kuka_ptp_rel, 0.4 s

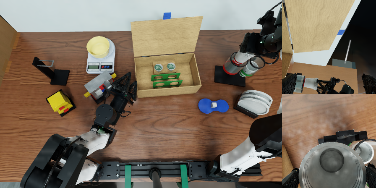R joints -14 110 113 -63 0 -1, 455 -376 252, 48 -13 -87, -27 -96 0, 66. L joints -24 87 15 76 4 -104, 347 87 206, 89 -45 8, 4 24 97, 71. Camera 64 34 799, 35 3 -94, 1 -100 -3

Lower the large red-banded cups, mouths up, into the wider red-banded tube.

R: PTP_REL {A1 -0.03, A2 -1.55, A3 -8.34, A4 6.82, A5 -0.01, A6 -0.02}
R: GRIP(60.4)
L: GRIP(71.0)
